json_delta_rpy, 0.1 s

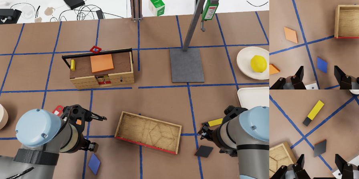R 258 -271 106, -1 0 -100, -63 -78 1, 73. L 258 203 144, 0 0 -100, -26 -96 0, 71. Camera 177 -12 798, 42 4 -91, -2 -100 -5

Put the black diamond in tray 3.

{"right": {"position": {"x": -1.2, "y": -0.2, "z": -4.0}}, "left": {"position": {"x": -3.7, "y": -0.6, "z": -3.5}, "rotation": {"roll": -0.1, "pitch": -0.2, "yaw": -0.3}, "grip": 0.81}}
